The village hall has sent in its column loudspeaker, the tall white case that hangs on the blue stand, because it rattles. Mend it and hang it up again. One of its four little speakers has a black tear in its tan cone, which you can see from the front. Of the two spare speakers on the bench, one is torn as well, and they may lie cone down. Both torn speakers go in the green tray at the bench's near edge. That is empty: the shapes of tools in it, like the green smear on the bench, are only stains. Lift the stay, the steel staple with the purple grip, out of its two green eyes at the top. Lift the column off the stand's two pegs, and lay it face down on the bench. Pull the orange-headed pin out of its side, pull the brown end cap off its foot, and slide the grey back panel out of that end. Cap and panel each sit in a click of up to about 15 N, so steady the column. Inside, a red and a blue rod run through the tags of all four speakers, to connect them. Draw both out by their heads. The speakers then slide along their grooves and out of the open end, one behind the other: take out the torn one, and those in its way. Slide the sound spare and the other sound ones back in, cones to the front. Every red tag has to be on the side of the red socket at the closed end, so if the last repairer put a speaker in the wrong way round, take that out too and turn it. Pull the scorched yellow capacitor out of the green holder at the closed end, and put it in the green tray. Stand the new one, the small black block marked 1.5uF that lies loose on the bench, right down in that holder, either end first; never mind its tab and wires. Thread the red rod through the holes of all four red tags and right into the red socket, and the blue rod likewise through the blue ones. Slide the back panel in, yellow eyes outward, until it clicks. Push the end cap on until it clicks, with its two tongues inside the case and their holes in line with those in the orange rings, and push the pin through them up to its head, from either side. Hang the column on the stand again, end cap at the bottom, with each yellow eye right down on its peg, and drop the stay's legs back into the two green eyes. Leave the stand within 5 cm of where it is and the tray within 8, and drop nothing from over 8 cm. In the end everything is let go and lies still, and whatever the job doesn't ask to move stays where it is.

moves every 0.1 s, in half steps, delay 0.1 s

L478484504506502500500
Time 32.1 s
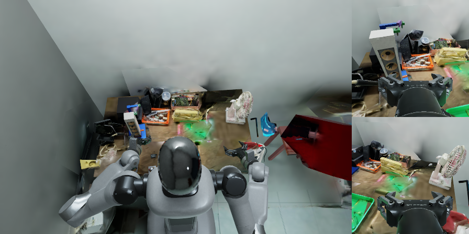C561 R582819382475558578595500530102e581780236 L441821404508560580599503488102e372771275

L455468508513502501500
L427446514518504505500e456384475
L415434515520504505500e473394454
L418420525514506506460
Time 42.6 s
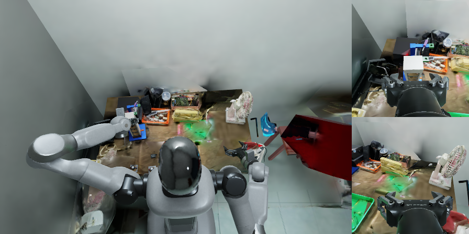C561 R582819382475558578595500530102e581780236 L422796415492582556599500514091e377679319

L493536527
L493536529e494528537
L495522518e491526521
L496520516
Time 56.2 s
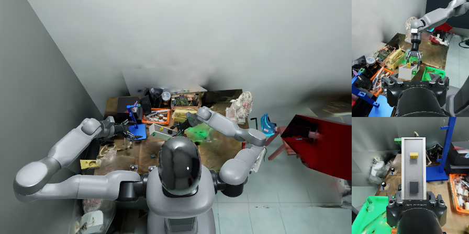C561 R484841407425564484489511599065e605772361 L445782390569566530539501408092e368690292

R548540522504512463490
R550540522504512463490
R550542524506512463490
R550542522504512463490
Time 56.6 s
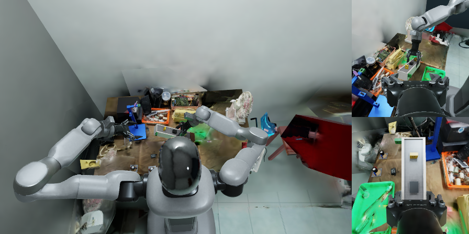C561 R494850412443582493502510599065e605768363 L445782390569566530539501408092e368690292

R548542522504512463490
R546542523504510463490
R550540524506510461490
R567544531509510456490e428338591
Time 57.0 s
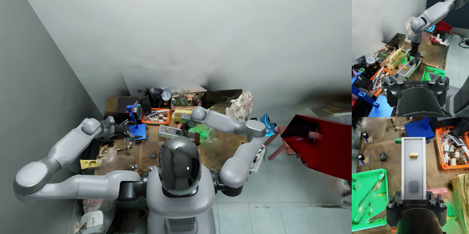C561 R502858414463593498514508599065e600756372 L445782390569566530539501408092e368690292

R563546534508508462490
R549544526505504474490
R534538520503504481490
R523522514503502489490e464472518
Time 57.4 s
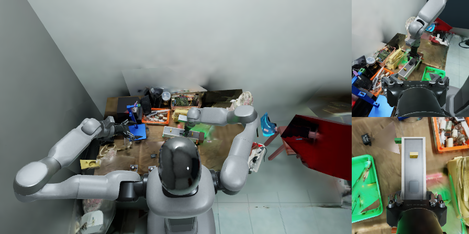C561 R510867417481598501520503598065e590740382 L445782390569566530539501408092e368690292

R512518513505500495490
R512520513
R508524508e474488511
R508522506e468480513
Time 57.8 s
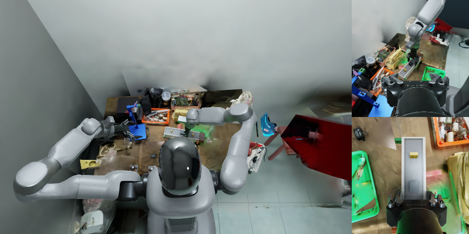C561 R510870418482598502521502598065e585737384 L445782390569566530539501408092e368690292

R511514511
R513510515
R510510512e475484509
R507514509e470482510
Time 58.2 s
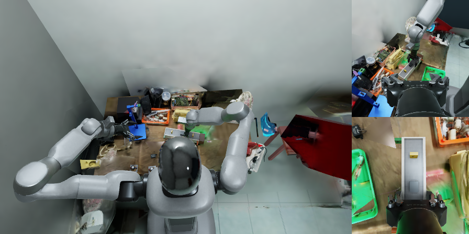C561 R511872418482598502521501598065e582736386 L445782390569566530539501408092e368690292

R511512511
R513508515
R510504512
R508504508e488490503
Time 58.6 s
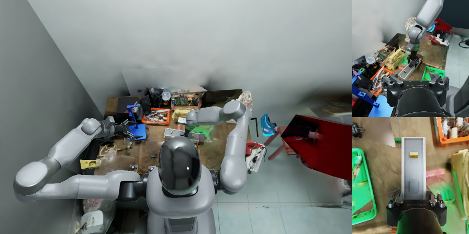C561 R511874418483598502521501598065e578734387 L445782390569566530539501408092e368690292

R506502507e488490503
R508502508
R508502506
R505502505
